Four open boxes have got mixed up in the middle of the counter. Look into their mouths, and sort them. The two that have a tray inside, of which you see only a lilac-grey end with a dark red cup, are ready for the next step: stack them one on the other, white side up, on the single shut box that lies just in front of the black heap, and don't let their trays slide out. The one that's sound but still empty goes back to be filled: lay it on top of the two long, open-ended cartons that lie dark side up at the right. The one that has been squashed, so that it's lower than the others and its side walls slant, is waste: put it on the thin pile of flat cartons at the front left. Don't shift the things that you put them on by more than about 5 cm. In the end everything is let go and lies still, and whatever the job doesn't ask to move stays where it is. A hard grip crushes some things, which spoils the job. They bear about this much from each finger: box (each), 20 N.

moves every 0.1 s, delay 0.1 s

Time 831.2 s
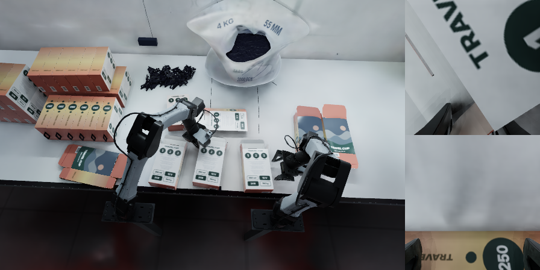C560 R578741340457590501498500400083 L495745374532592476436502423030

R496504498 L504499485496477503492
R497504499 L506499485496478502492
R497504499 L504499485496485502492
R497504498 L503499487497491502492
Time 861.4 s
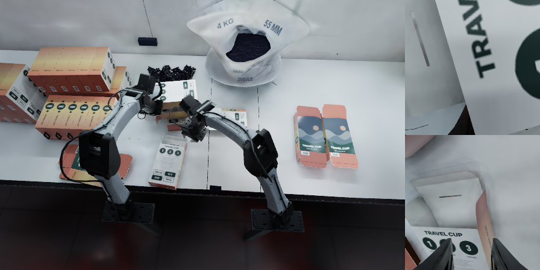C560 R482722372466594505586533461032 L445710401507590542599500483001

R493504498 L490528496493496502500
R495504498 L490528496493496502500
R497503499 L490528496493496503500
L491523496494497502500
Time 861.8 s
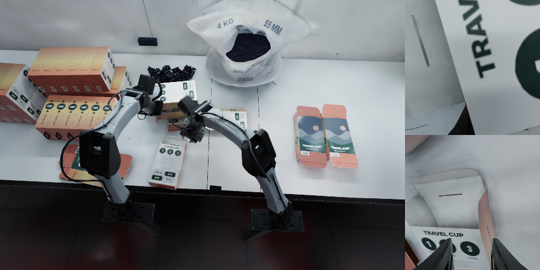C560 R480723371467594504587532461032 L444713401507591540599499484001

L494513498497498502500
L496503500
L497502500
L497501500
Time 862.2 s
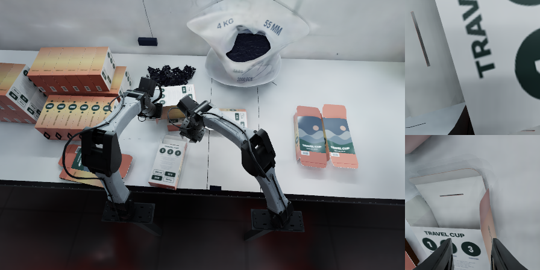C560 R480723371467594504587532462032 L443717400506593537599500486001

L498501500
L498501500
L498501500
L498501500
L498501500
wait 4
R500504501501499497500 L499501500500500500520
R499509503501497493500 L499501500500500500520
R498516505501495488500 L500497496500500500511
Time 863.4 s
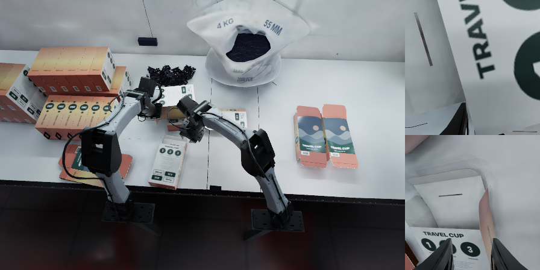C560 R480723371469595503587530462032 L442717401505593538599501487014

R497522507502494485500 L502494492
R497524508503494485500 L502485490
R497523509504494487500 L502476488
R498523507504495492500 L503465491
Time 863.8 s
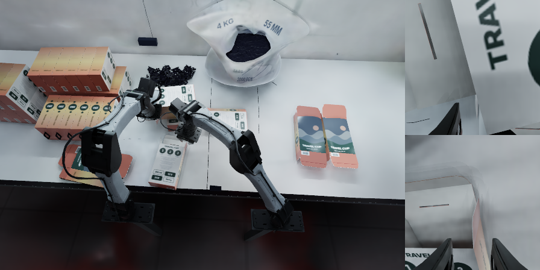C560 R479731372484599500593515466032 L441718398503594534599502487020

R498523505504497496500 L504454496505501498500
R499523503503498498500 L504450497508500497506
R502527498500499497500 L504451494508498496506
R505520496499499497495 L502459491508496495500
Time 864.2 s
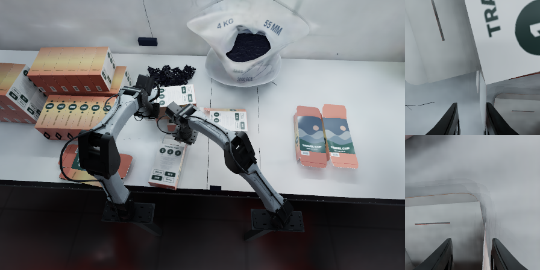C560 R476737374487599503594513469032 L440711395502595532599502488024

R505514496499499497495 L502465490508494494500
R505510497499499497494 L501472486507492493500
R504507498500500498494 L500480481506491493500
R504507498500500498494 L499487477504489492500
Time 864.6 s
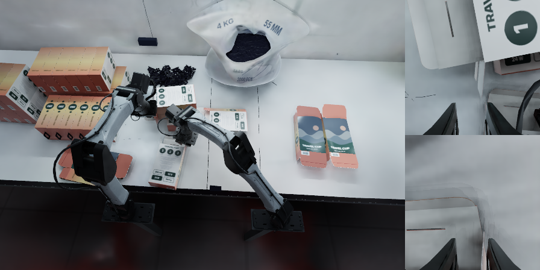C560 R476739373488599503594512469025 L440703392504592538600498495025

R505507498499500498494 L498488478504489492500
R506497497499500498494 L498488479505488491500
R506488497500500499494 L497487479505488491500
R511475494500500499494 L498488478505488491500
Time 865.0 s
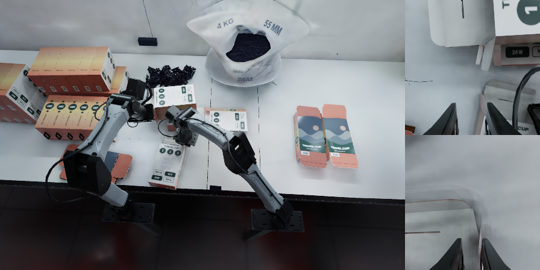C560 R477741373490599502595511469016 L438701385504591541599492507025

R514461493501500501495 L498488479505488491500
R511461496502500502495 L500490485504492493500
R511455497503500504495 L500491488503493494500
R515458497503500504495 L500493489502494495500
